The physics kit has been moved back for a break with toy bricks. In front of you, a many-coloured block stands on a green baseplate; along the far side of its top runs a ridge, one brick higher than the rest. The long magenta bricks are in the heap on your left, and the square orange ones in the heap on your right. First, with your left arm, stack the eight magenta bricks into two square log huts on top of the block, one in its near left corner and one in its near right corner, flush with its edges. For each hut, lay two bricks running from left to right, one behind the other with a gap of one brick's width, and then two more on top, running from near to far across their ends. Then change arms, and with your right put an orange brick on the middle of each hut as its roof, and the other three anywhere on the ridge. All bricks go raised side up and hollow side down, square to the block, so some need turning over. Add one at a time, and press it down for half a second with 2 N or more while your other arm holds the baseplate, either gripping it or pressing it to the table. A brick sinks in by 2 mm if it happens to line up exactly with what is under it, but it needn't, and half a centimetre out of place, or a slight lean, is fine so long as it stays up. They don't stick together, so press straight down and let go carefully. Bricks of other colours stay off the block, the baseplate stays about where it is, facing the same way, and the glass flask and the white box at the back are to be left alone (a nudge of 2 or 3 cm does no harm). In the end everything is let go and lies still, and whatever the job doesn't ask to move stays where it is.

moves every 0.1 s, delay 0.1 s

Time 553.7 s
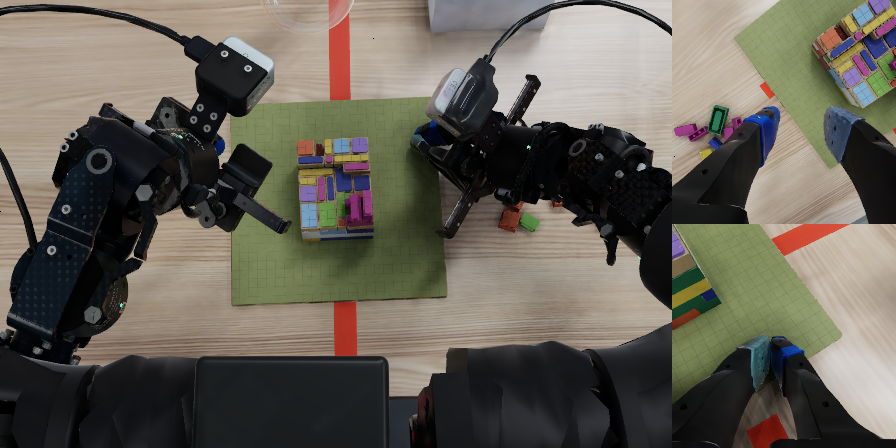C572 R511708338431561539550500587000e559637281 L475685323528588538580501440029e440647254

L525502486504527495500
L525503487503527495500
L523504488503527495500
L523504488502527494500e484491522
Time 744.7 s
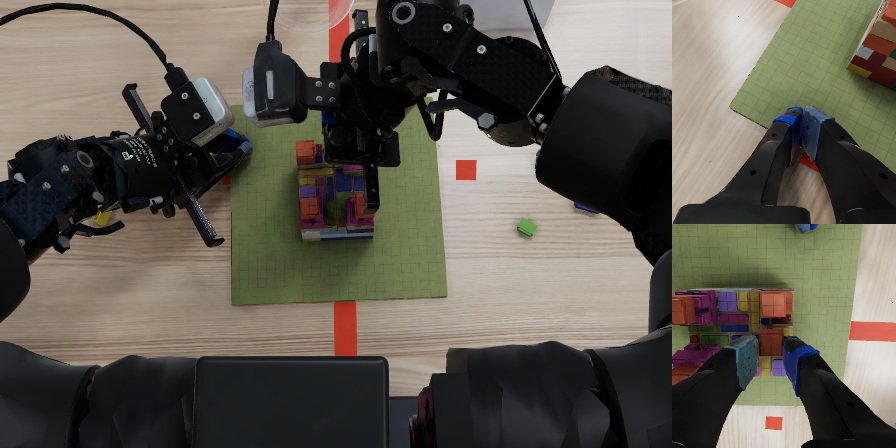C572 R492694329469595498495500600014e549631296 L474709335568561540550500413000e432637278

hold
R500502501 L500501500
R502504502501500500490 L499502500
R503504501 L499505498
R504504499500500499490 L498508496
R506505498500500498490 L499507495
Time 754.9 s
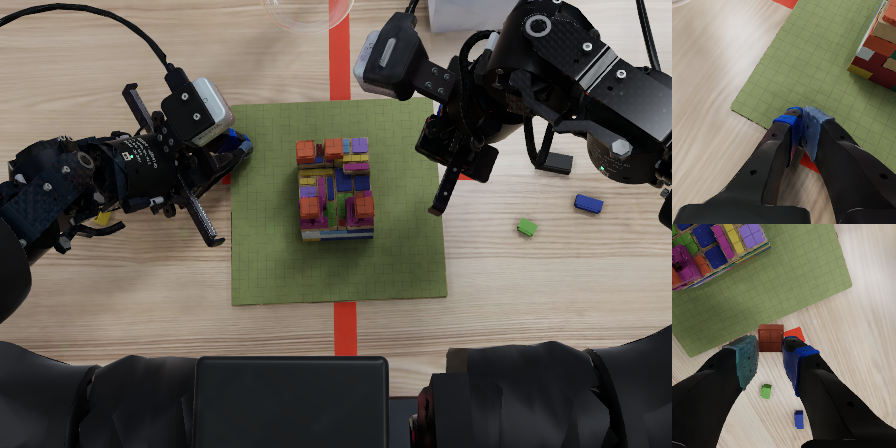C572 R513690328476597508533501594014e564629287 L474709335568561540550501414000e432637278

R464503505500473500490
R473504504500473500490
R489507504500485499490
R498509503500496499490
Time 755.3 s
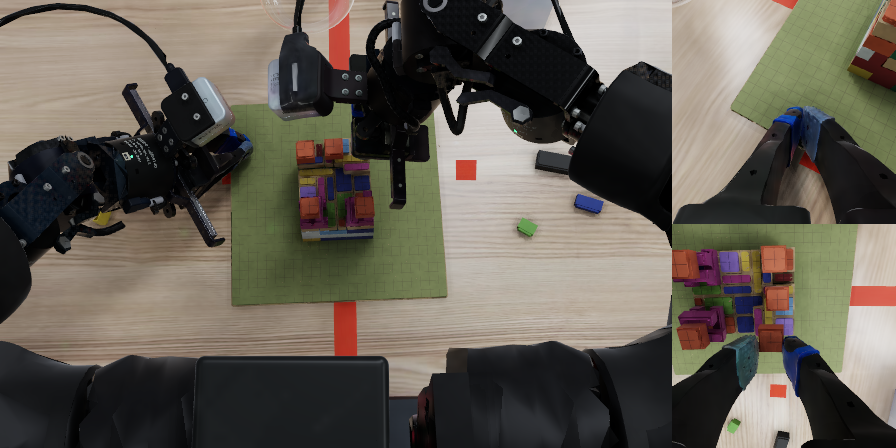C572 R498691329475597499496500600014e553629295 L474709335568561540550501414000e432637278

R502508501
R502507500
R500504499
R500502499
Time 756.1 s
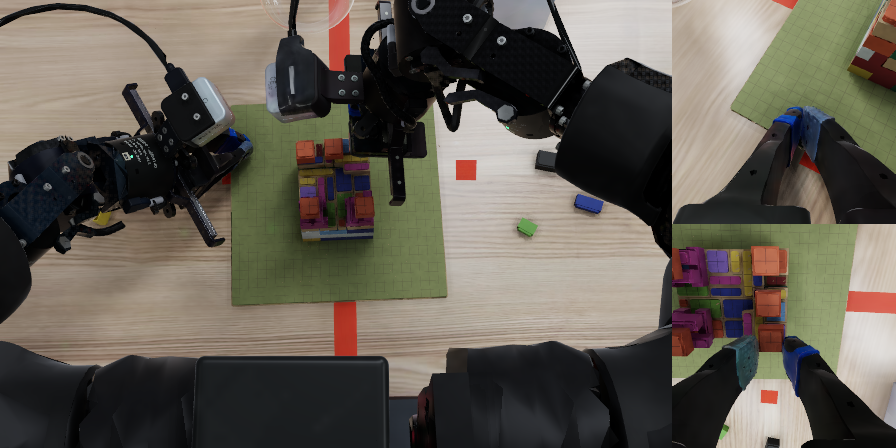C572 R499694330475597499495500600014e551629296 L474709335568561540550501414000e432637278

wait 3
R501503500 L500501499
R502506499501501500490 L499502499
R504506498 L498505497
R504505497500500498490 L497508495
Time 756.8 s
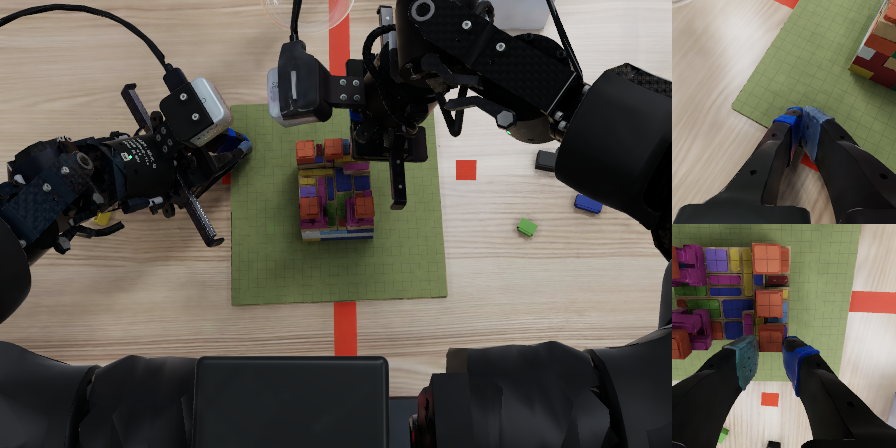C572 R499695330475597499495499600014e551630295 L474709335569560541551501414000e432637278

R506505497 L498507495
R507507495499500497490 L498507495
R507506496498500497490 L498507495498501503500
R507506496498500497490 L498507495498501503500
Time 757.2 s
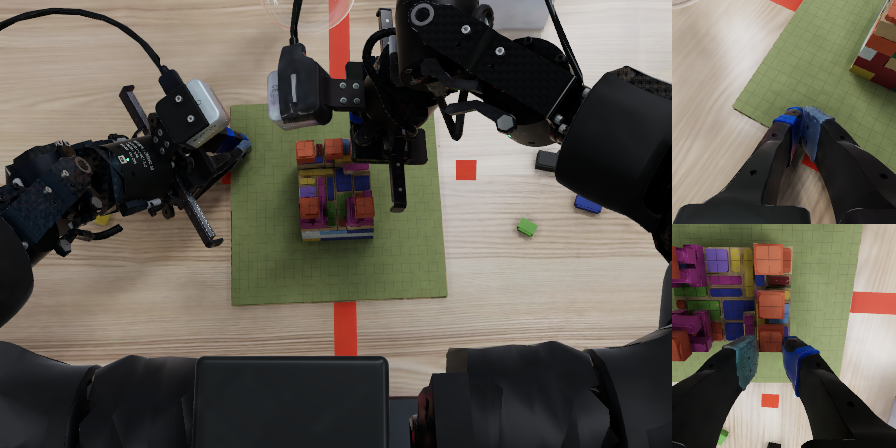C572 R499695330475597500495499600014e552630295 L474708336570558542551501414000e433638278

R507506496499501497490 L498507495498501503500
R507506496499501497490 L498507495498501503500
R506506496499500497490 L498507495498501503500
R506506496499500497490 L498507495498501503500
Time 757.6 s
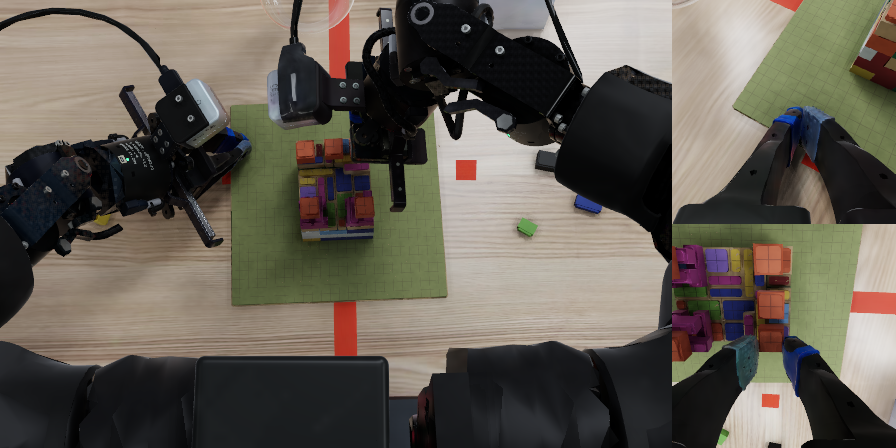C572 R499696330475597500495499600014e551630295 L474709336570558542551500414000e433638278

R506506496 L498507495499501503500
R506506496 L498507495499501503500
R506506496 L498507495499501503500
R506506496 L498507495498501503500
R506506496 L498507495498501503500
R506506496 L498507495499501503500
R506506496 L498507495499501503500
R506506496 L498507495499501503500
R506506496 L498507495498501503500
R502502498499500499490 L498507495498501503500
R498498501500500501490 L498507495499501503500
R499499501 L498507495499501503500
L498507495499501503500
R500499501500500500517 L500502497498501503500
R500499501500500500517 L501498499498501503500
R499496501500500500513 L501498499
R499493501
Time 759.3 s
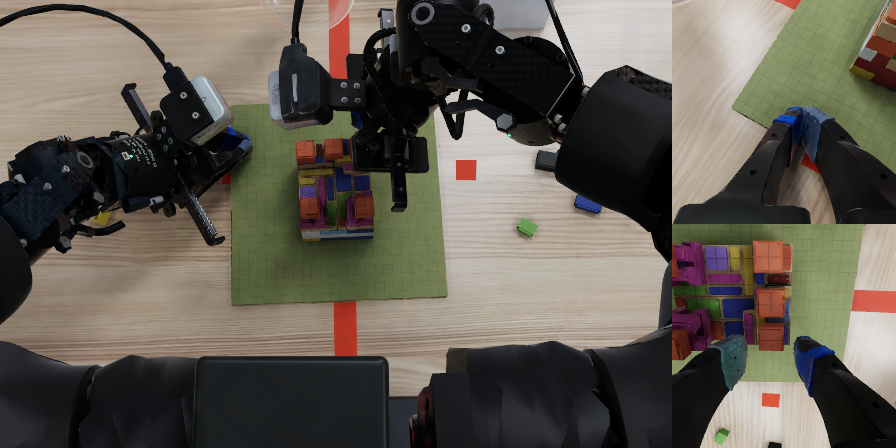C572 R499696330476597499495499600029e552630295 L474709335568561540551500414000e432637278

R499487502
R498481503
R499475504
R498471504502501502500
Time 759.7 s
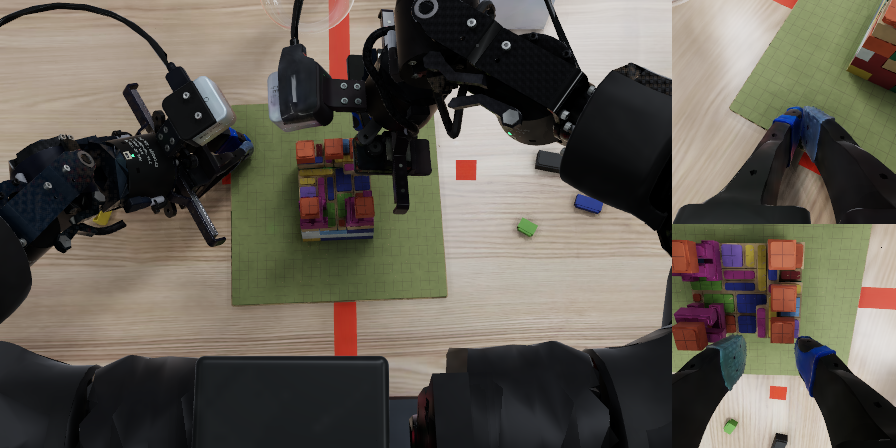C572 R500693328477597497494502600030e553629295 L474709335568561540550500414000e432637278

R499471497503500503493
R501473491503499504493
R502483483502498504495
R502492478502498504500
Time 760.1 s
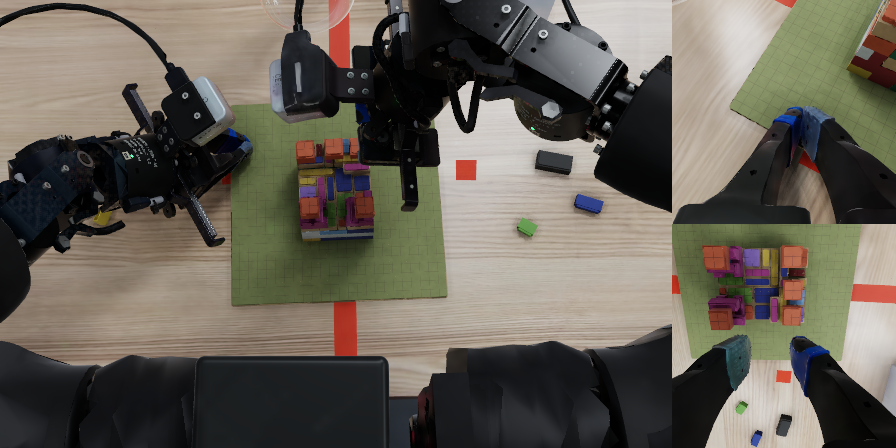C572 R500683325474596499494499600024e558627294 L474709335568562540550500414000e432637278

R502501473501498504500
R502503473501498504500
R501506484501499503500
R499508494
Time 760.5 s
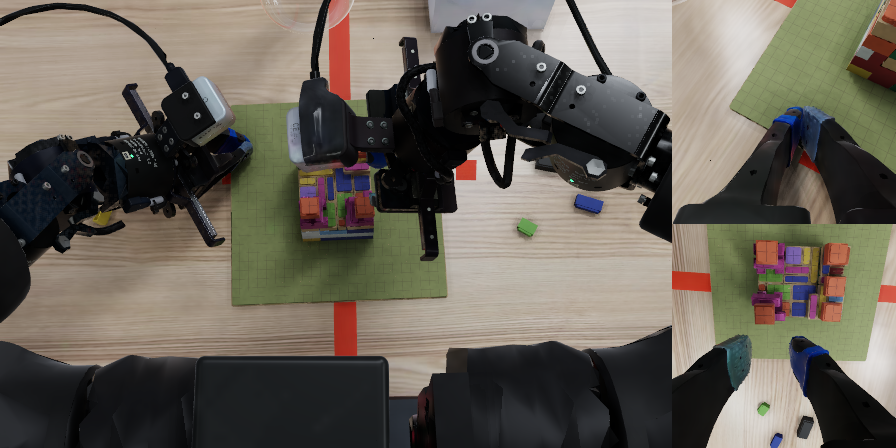C572 R502684316470595500492498600023e564628289 L474709335568562540550500414000e432637278

R498504500
hold
hold
R499499501
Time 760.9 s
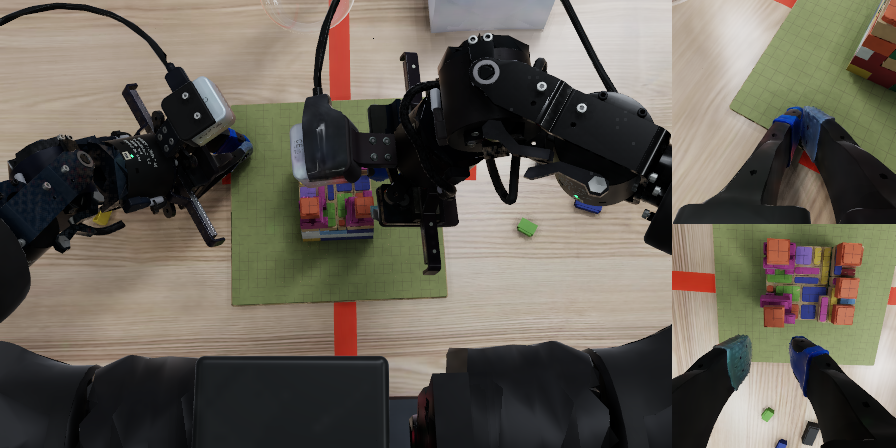C572 R502686315469595500492498600023e565628288 L474709335568562540550500414000e432637278

R499499501
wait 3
R495506501494501505500 L500501500
R490513500489502509500 L499502500
R494514501492502506500 L499505498
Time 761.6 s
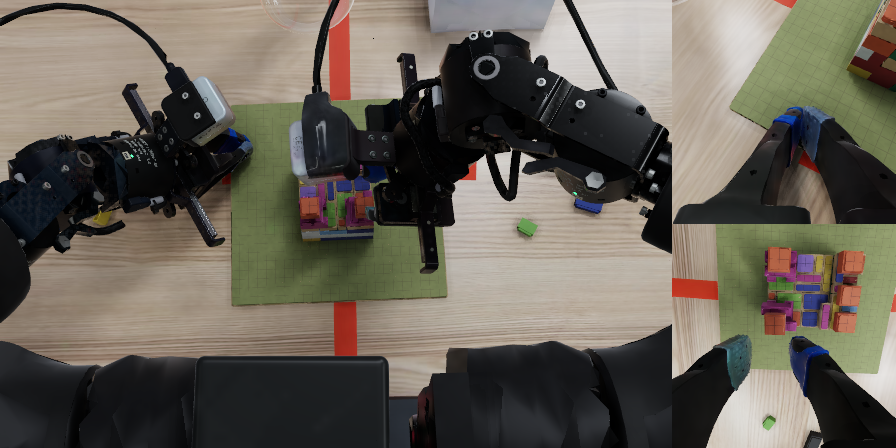C572 R500687315465593496492502600023e564629288 L474709335568561540550500414000e432637278

R498512500497501502500 L497508496
R500509500 L499507496
R500508500 L499507495
R500506500 L499507495
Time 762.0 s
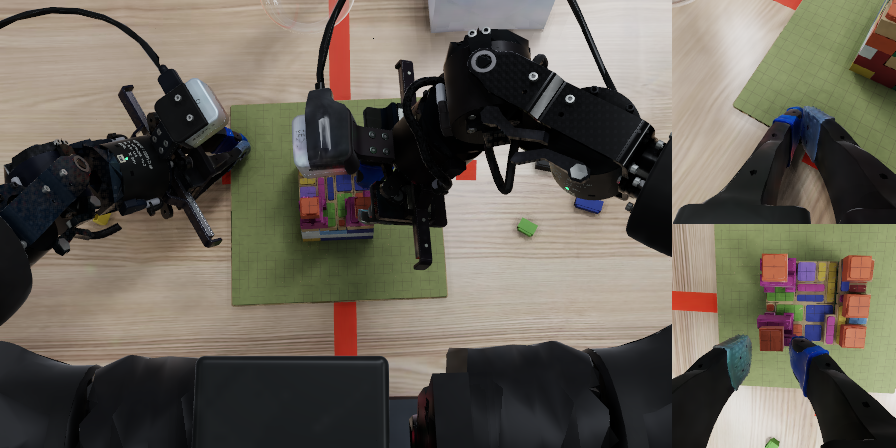C572 R499691315461592492494506600023e562630288 L474709335569559541551500414000e433638279

R499504499 L499507495
R499502498499500500484e500497504 L499507495
R499501498499500500484e500497504 L499507495
R500499501500500500492 L499507495
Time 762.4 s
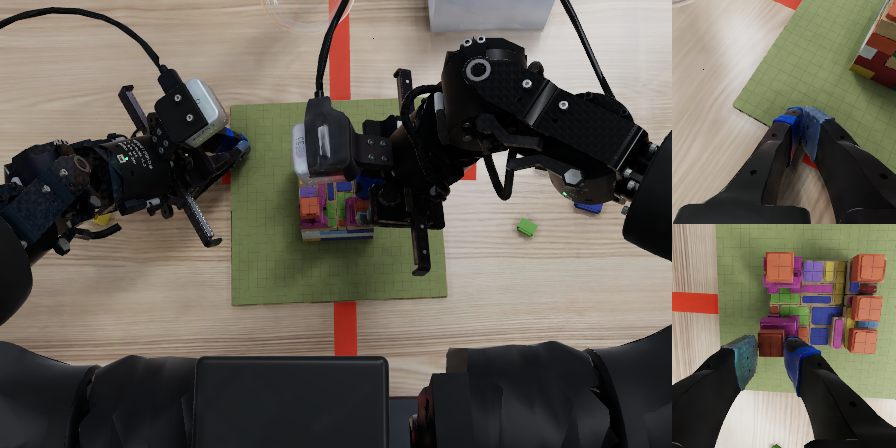C572 R499693314461592490493507599015e562631288 L474709336569559541551500414000e433638279

R501499502500500500493 L499506495
R501499502500500500493 L499506495
R500499502501500500493 L499507495
L498507495
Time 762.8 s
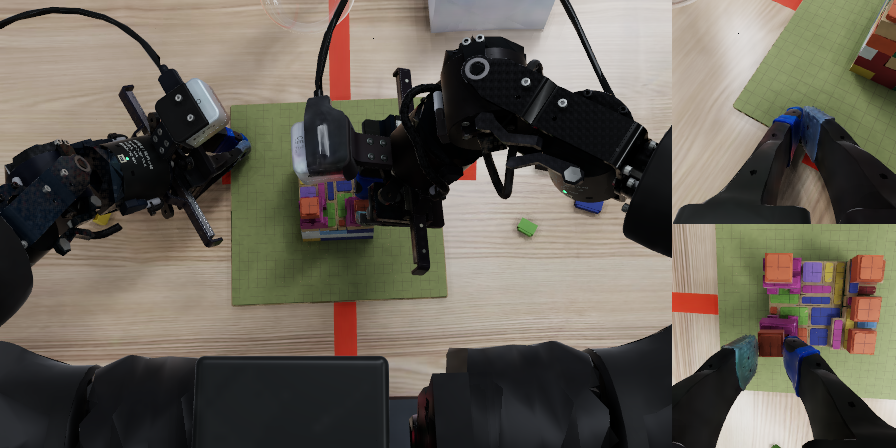C572 R499693315461592491494508600015e562630288 L474709336569559542551500414000e433638279

L498507495
L499506495
L499506495
L499506495
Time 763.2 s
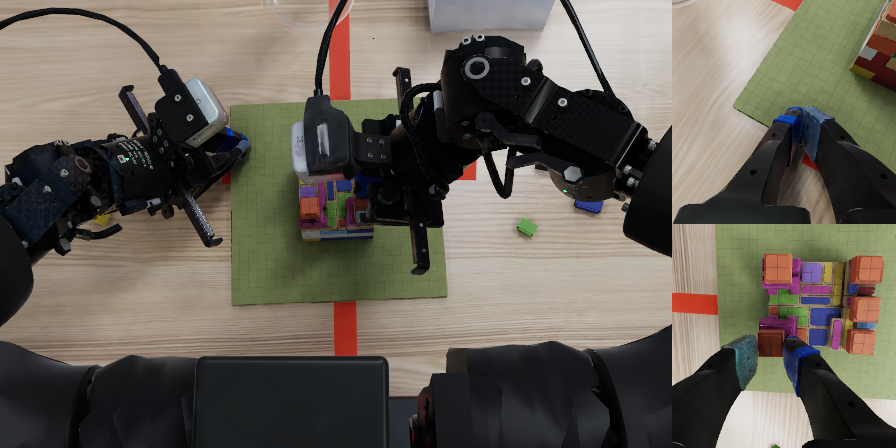C572 R499693315461592491493507600015e562630288 L474709336570559542551500414000e433638279

L498506495
L498506495
L498506495
L498506495
L498506495
L498506495
L498506495
L498506495
R500495500 L498506495
R500490500 L498506495
R499486501502500500490 L498506495
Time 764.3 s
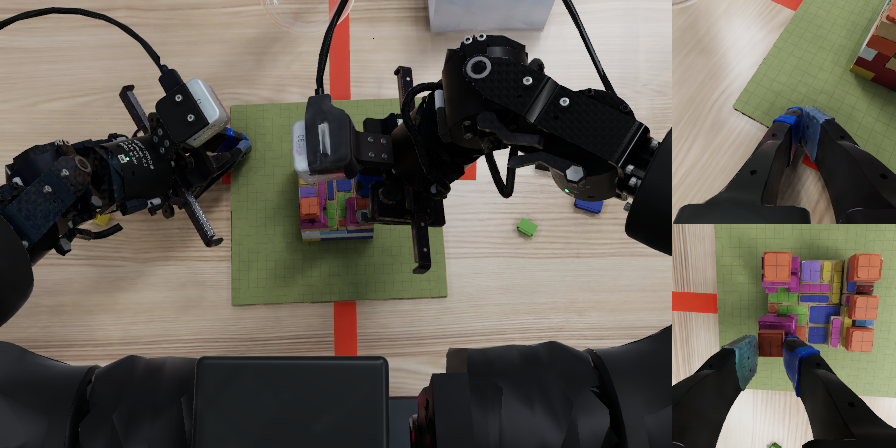C572 R499692315461592491494507600015e562630288 L474709336569559542551500414000e433638279

R499485502504501499490 L498506495
R497492502505501500490 L500502497
R495500502505501500490 L501498499
R496507501 L501498500
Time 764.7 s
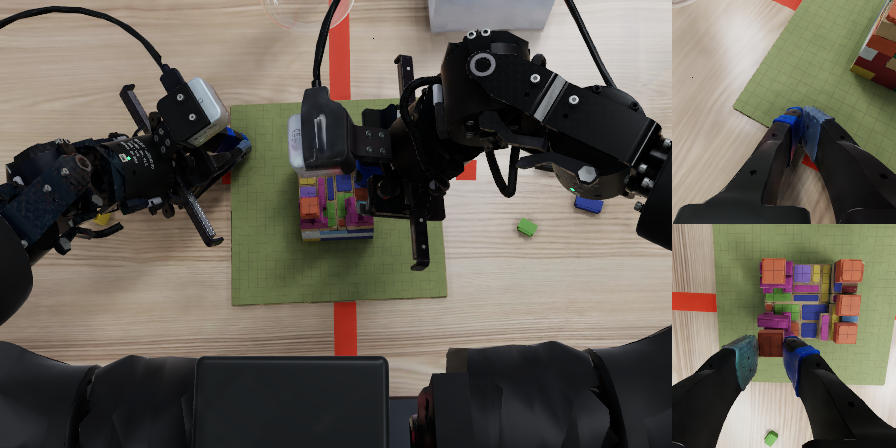C572 R499688316462593497495501600015e564629288 L474709336569560541551501414000e433638278

R497510497 L501498500
R496509495 L501498500
R499509496
R498505496
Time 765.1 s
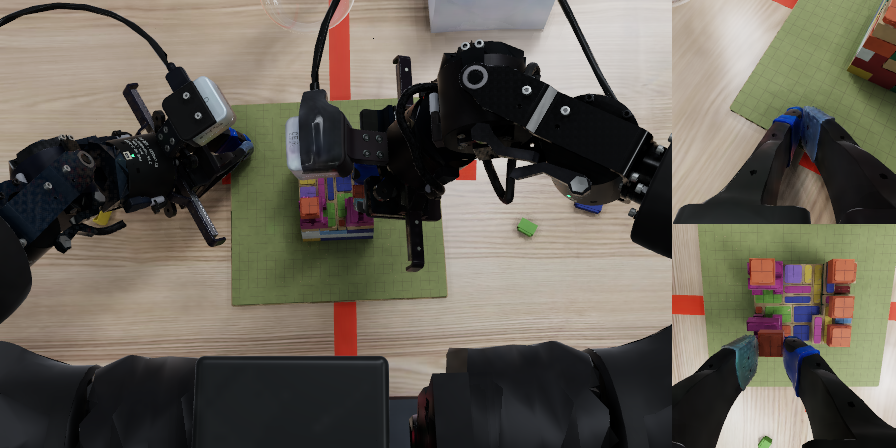C572 R499690317462593500496499600015e563629288 L474709335568561540550501414000e432637278

R498503496
R498502496
R498502496
R498502496
R498502496
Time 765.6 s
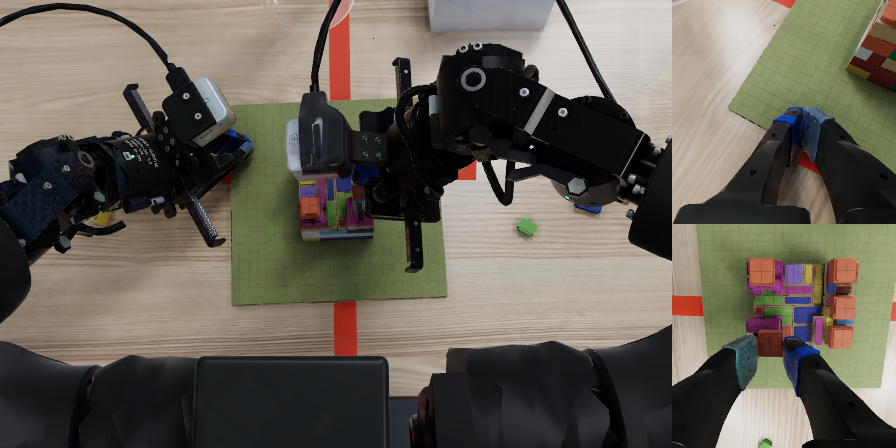C572 R498691317462593499496499600015e563630288 L474709335568562540550500413000e432637278

R499501497
hold
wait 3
R500496500
R500492500
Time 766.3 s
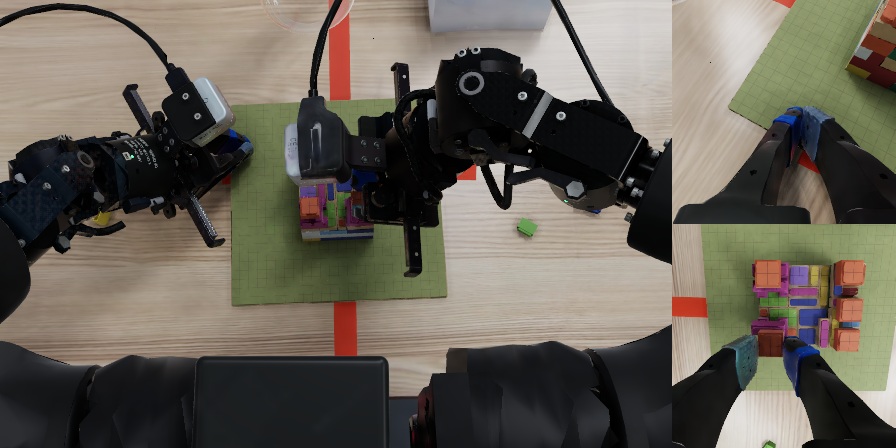C572 R498692316462592498496500600015e563630288 L474709335568562540550500414000e432637278

R503484501
R507477502
R522486505
R533498504
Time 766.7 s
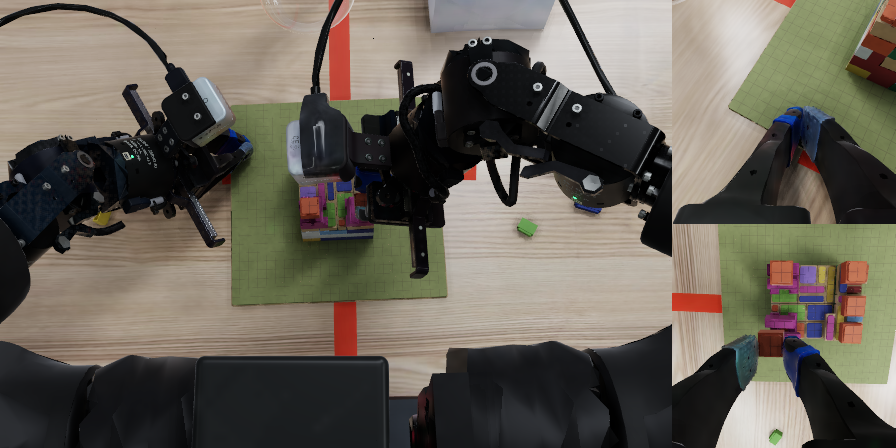C572 R500687314462592497495501600015e565628287 L474709335568562540550500414000e432637278

R539513503
R536522501
R534528499
R534530499
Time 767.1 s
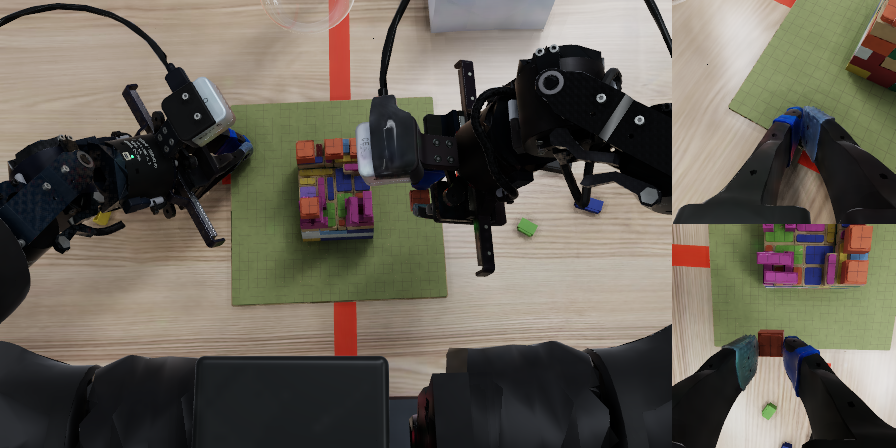C572 R512691316461592499494499600015e572626283 L474709335568562540550500414000e432637278

R533531499
R533533498
R526526498
R520520498
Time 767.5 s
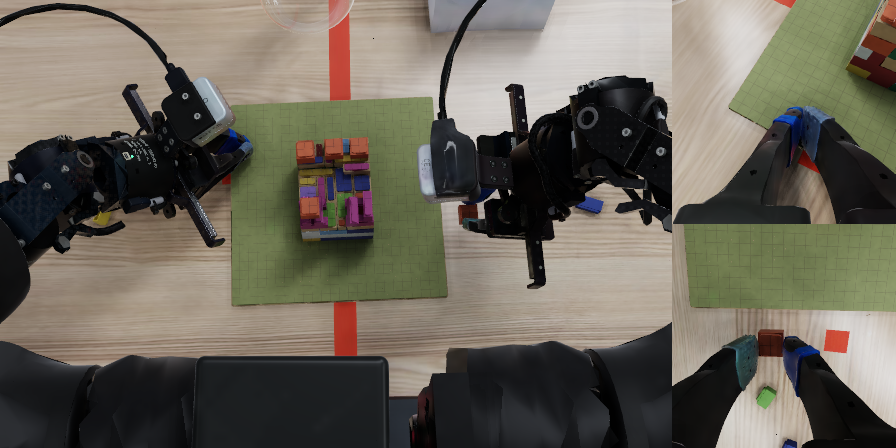C572 R524703316461592499495499600015e573626280 L474709335568562540550500414000e432637278

R509513500
R504510500
R500506500
R501504501
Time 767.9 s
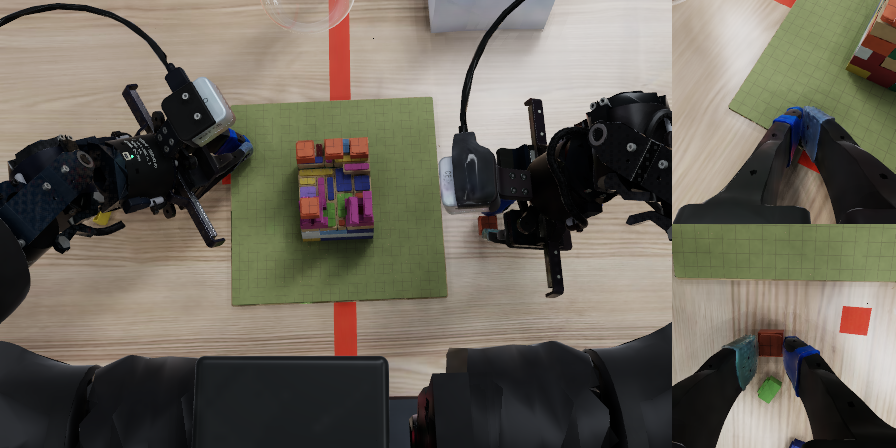C572 R527708316462592498495500600015e572627280 L474709335568562540550500414000e432637278

R501502501500501500514 L500499500
R501501501500501500511 L500498499
R500494501500500500508 L499493499
R500488501 L500488499
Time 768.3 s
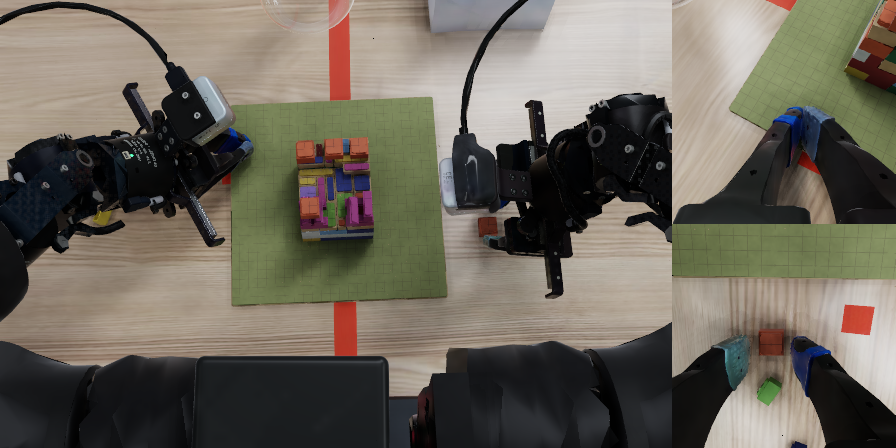C572 R527709316462592498496500600025e572627280 L474708335568562539550500413000e431637278

R496482507501508508474 L500490500
R494480514502517515474 L502496499
R489486523503521517487 L500501498
R484493528504520517500
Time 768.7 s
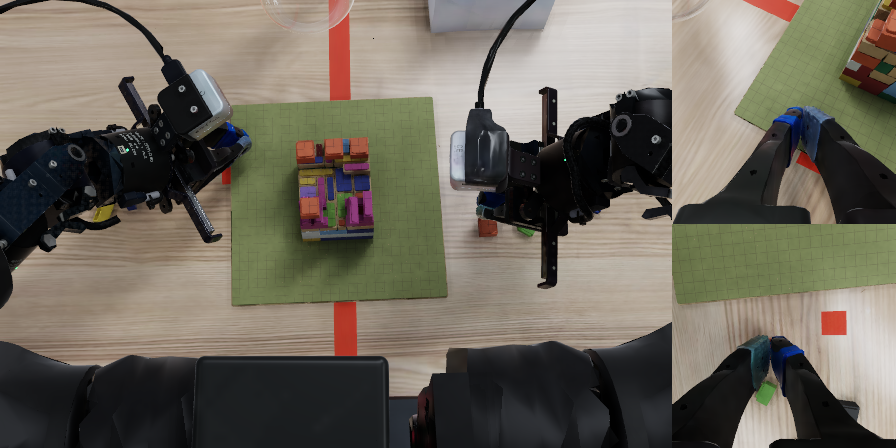C572 R525703319450586505510500600000e574627278 L474705335568561540550500413000e428636277

R480500533505520518500
R482505533505521517500
R485512530506521516500
R486515529508521515500
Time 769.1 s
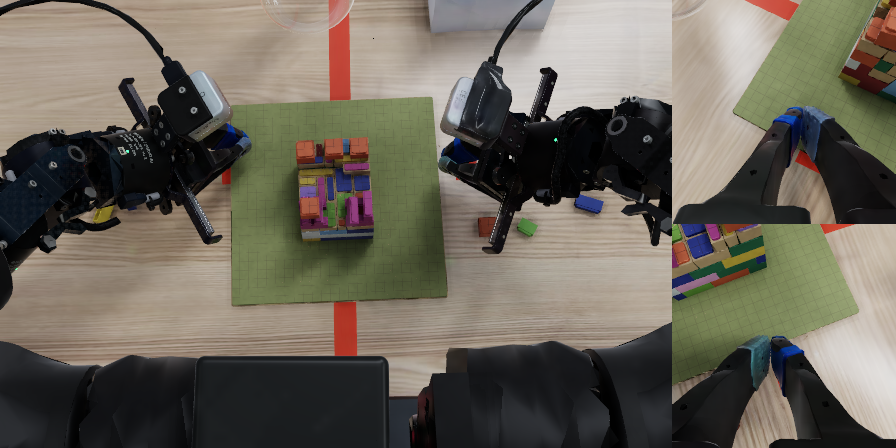C572 R516702331434570526536500593000e569632278 L474705335568561539550500413000e428636277

R492514518504513508500
R497511510501505502500
R502504507
R504500505
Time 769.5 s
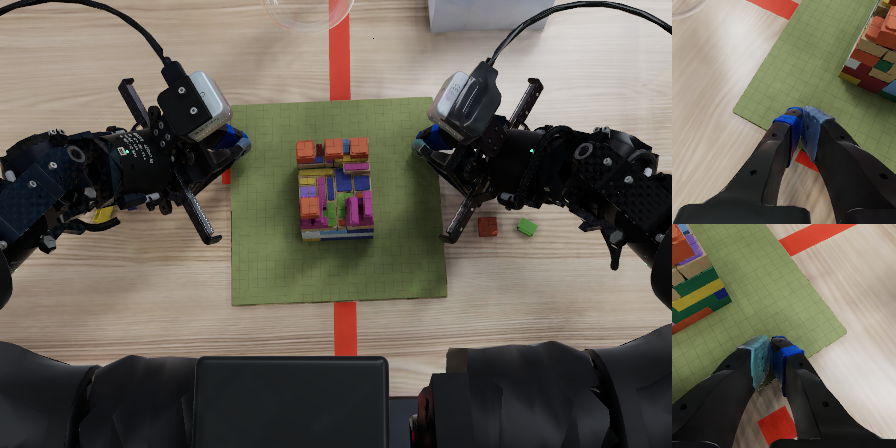C572 R512707336431561539550501587000e561637279 L474705335568561540550500413000e428636277

R500497504
R501498504
R502498504
R500497504
R500498503
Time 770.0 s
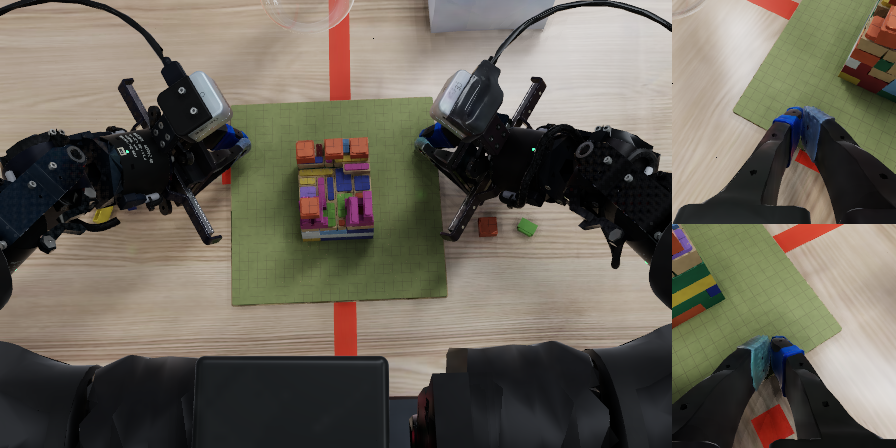C572 R512708337432561539550501586000e560637279 L474705335568561540550500413000e428636277

R501499502
hold
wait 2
L501490500500500500532
L501480500500500500532
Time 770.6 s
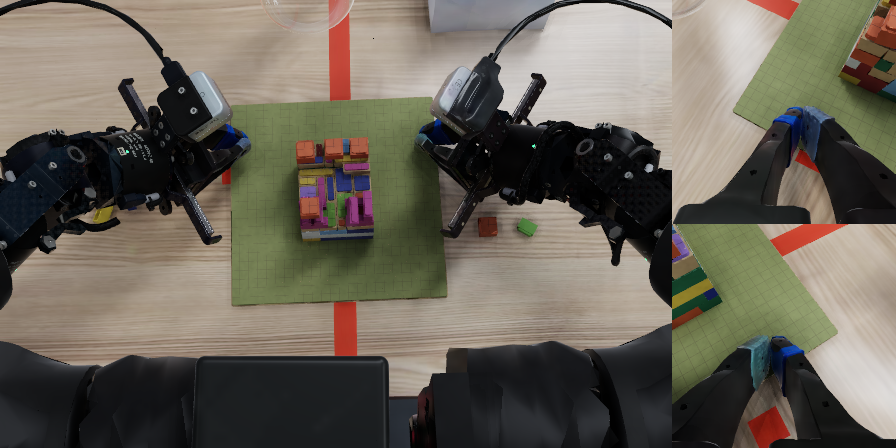C572 R512707337432561540550500586000e560637280 L474705334568562539550500413004e427635276

L505466498499505504523
L509458494496509510500
L517454490496512512500
L522455487497513511500
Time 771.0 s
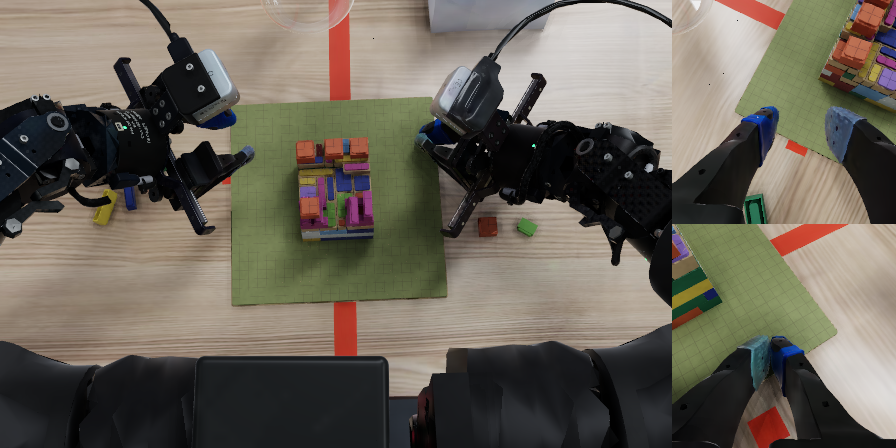C572 R512707337432561540550500586000e560637280 L475694332563571531545500410031e421630275

L527466478496513512500
L530474475497512513500
L534488471497513513500
L537498469497514513500
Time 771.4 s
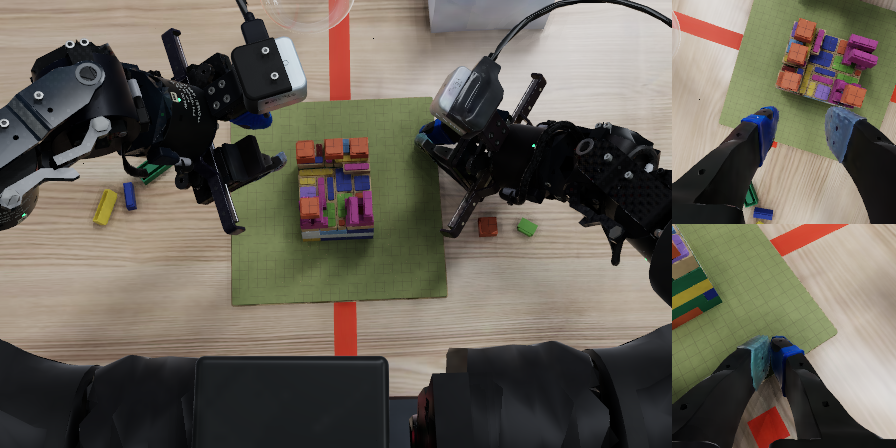C572 R512707337432561540550500586000e560637280 L484682324551584517530501405031e420627278

L529510474497513514500
L523515481498512513500
L511516492499507508500e520515502
L504513499500502503500e511513494
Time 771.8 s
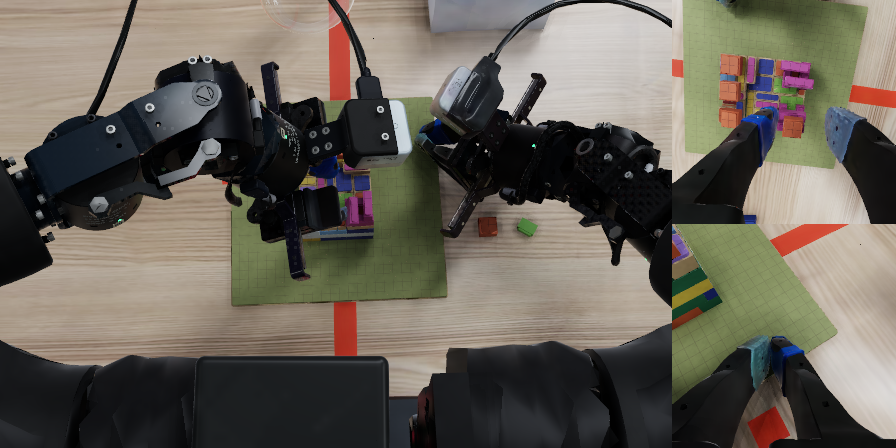C572 R512707337432561540550500586000e560637280 L495686315538593505514500401031e429631284

L499507501
L500502501
L502499502
L502499501
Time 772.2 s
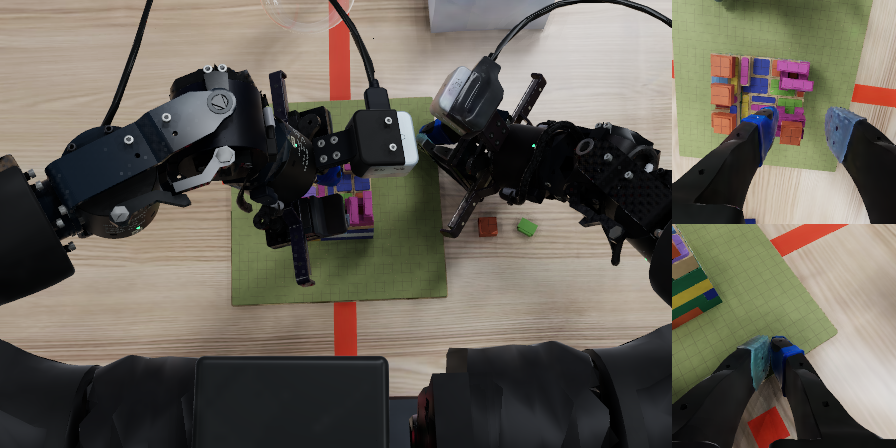C572 R512707337432561540550500586000e560637280 L495689314535593505514500401031e431633283

L502499501
L502499502
L502499501
L501500501
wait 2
R500503499 L505506501
R500506499 L510512502500499500500
